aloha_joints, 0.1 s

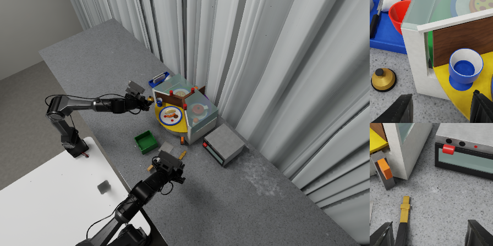R joints 6 60 -61 10 42 -9, 307 -229 207, 77 24 -59, 30 -96 -1, 49. L joints -39 98 -89 44 58 -68, 407 149 180, 75 17 -63, 22 -98 0, 44. Camera 111 -516 1065, 34 41 -84, 77 -64 0
[-0.673, 1.711, -1.555, 0.765, 1.013, -1.183, 0.44, 0.113, 1.044, -1.063, 0.173, 0.725, -0.148, 0.49]

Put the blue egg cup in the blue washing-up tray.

[-0.702, 1.793, -1.593, 0.870, 1.056, -1.275, 0.46, 0.113, 1.044, -1.063, 0.173, 0.725, -0.148, 0.50]
